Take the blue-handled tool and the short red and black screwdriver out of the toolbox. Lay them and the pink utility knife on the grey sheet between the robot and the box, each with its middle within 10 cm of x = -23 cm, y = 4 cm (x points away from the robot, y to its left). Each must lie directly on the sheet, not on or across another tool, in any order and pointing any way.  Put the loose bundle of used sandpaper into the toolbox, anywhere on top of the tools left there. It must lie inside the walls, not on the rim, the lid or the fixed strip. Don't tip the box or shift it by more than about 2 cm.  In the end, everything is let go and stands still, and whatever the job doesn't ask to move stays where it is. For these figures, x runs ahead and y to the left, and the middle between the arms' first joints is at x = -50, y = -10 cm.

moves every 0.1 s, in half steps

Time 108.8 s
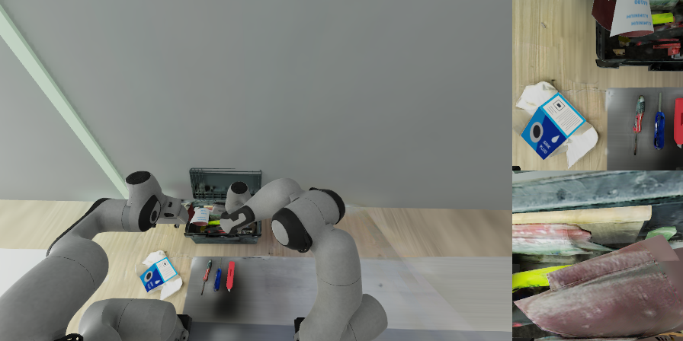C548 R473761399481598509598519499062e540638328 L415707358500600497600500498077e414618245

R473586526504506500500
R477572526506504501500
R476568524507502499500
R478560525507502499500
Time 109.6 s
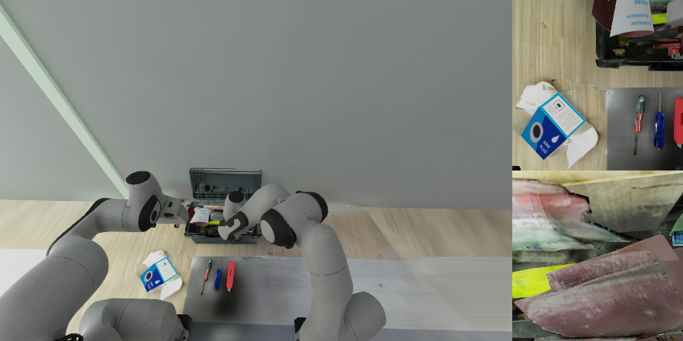C548 R469779400481598509598519497062e533651336 L415707358500600497600500498077e414618245

R492524520507502499500
R492522520507502499500
R492522519507502499500
R492520519507502499500
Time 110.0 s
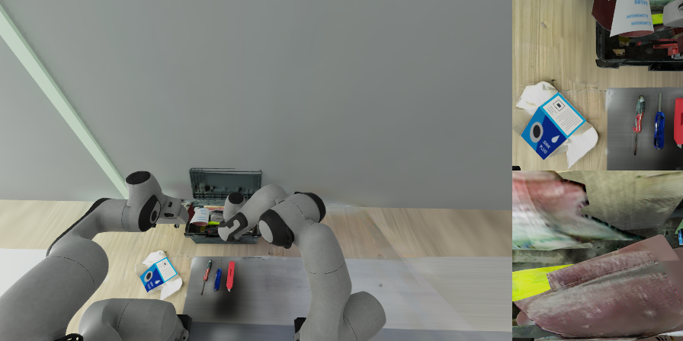C548 R468783400481598509598519497062e532653337 L415707358500600497600500498077e414618245

R492520519507502499500
R492520519507502499500
R492516519507502499500
R492512519507502499516
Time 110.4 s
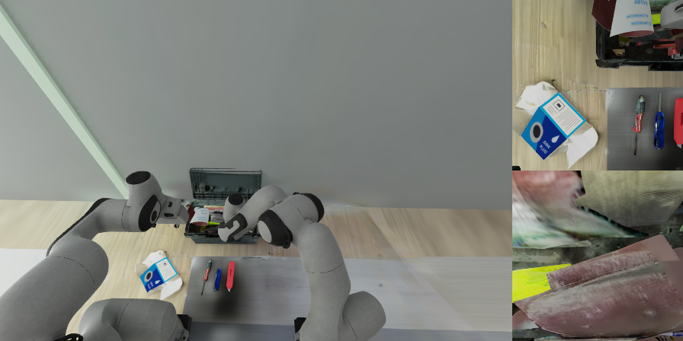C548 R468785400481598508598519497065e531655338 L415707358500600497600500498077e414618245

R492508519507502499516
R494504520507502499511
R495504518507502499500
R496504516507502499500
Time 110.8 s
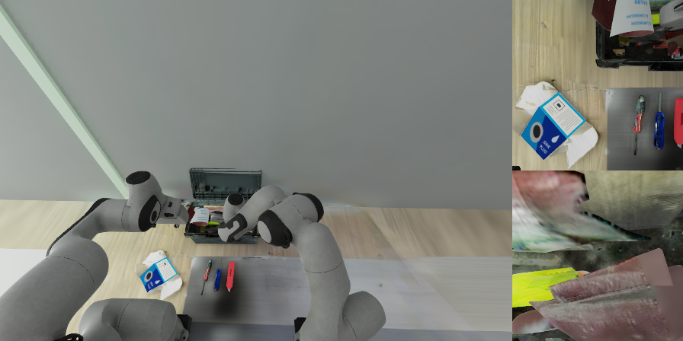C548 R468785401481598510598519497078e531656338 L415707358500600497600500498077e414618245

R495506513507502499500
R495506509
R497504505
hold
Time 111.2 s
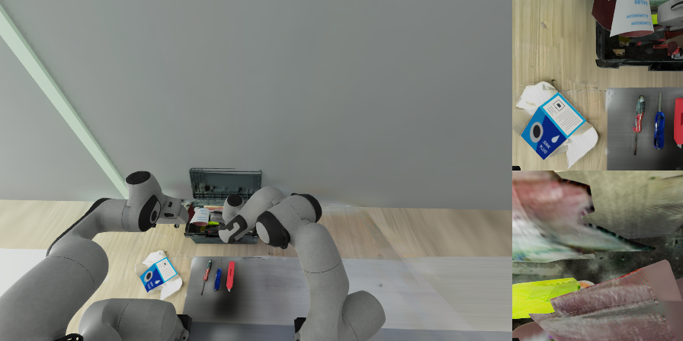C548 R467786403481597512598519497078e530657338 L415707358500600497600500498077e414618245

hold
R503496499
R503498499
R503498499
R504498497
R502498496
R502498496
R502498496
R502498496
R502498496
R505478496
R508458493
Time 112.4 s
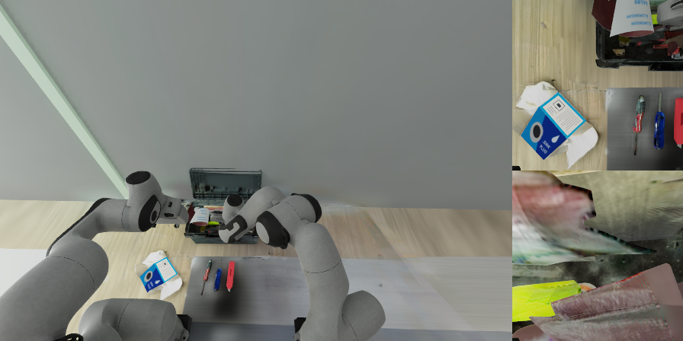C548 R467786403481597513598519497078e530656338 L415707358500600497600500498077e414618245

R515436490
R520416483
R530390468494500495500
R537372456489500492500
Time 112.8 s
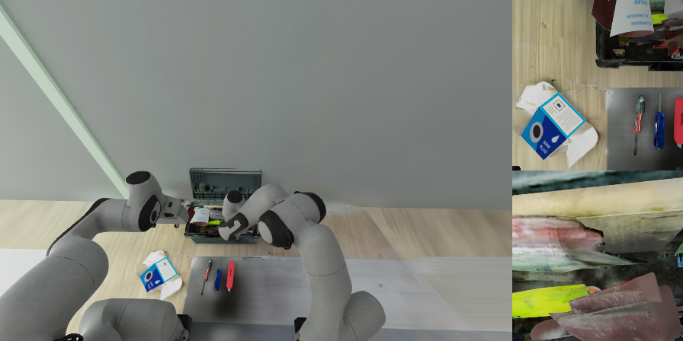C548 R467779404481597514598520498078e531652336 L415707358500600497600500498077e414618245

R542354445484500487500
R544344437482500486500
R546350434482500486500
R542358432484500487500
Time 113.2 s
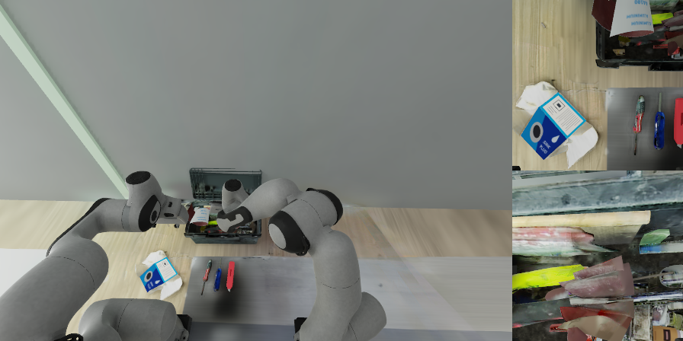C548 R472758400488599509599512497078e537637326 L415707358500600497600500498077e414618245

R534404443486500493500
R523446456490500497500
R515482467491498500500
R509500473492498503500
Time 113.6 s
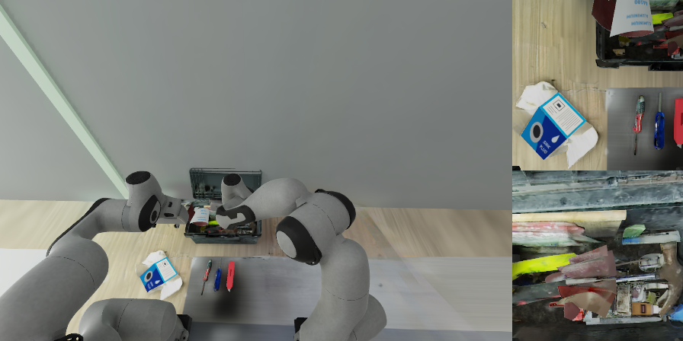C548 R475746395492599507600508497078e541629318 L415707358500600497600500498077e414618245

R507504479492498503500
R503500481492498503500
R502496488495498502500
R502492492
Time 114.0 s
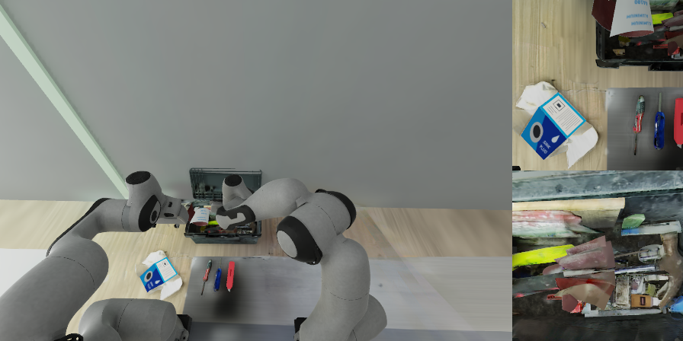C548 R476747393491600504600509496078e541629318 L415707358500600497600500498077e414618245

R501492494
R502492496
R502494496
R503496499
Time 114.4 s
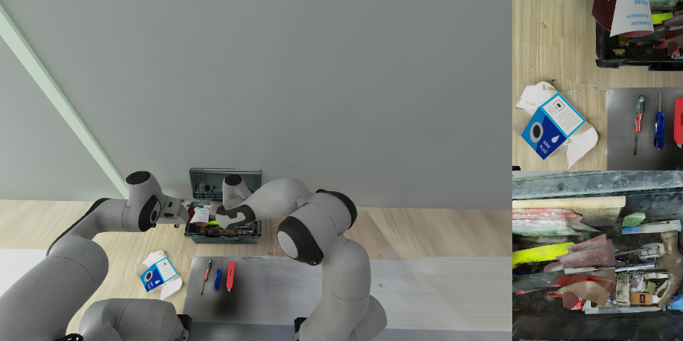C548 R476747393491600503600509497078e542628318 L415707358500600497600500498077e414618245

hold
hold
hold
hold
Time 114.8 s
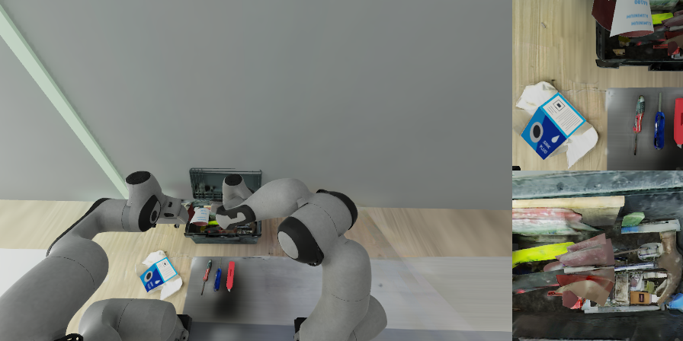C548 R476746392491600503600509497078e542628318 L415707358500600497600500498077e414618245

hold
hold
hold
hold
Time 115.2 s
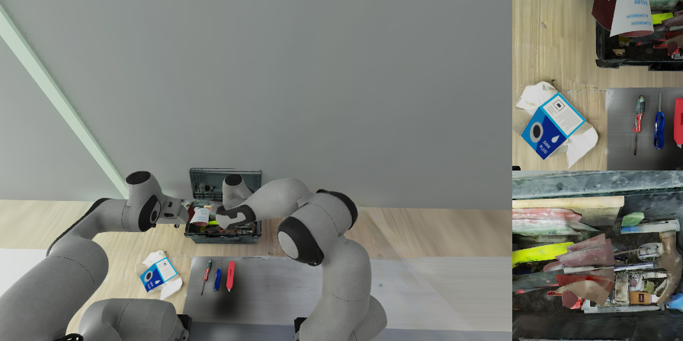C548 R476746392491600503600509497078e542628318 L415707358500600497600500498077e414618245

hold
hold
hold
hold
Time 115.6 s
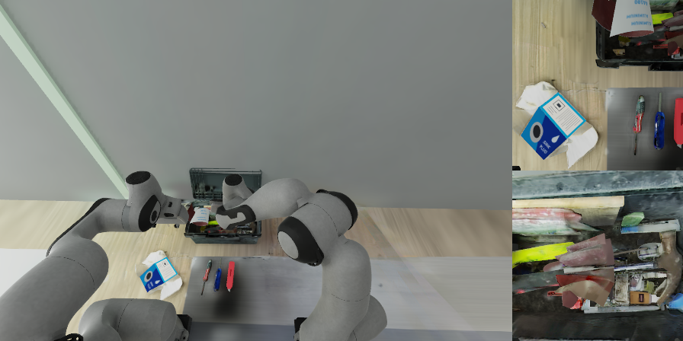C548 R476746392491600503600509497078e542628318 L415707358500600497600500498077e414618245

done
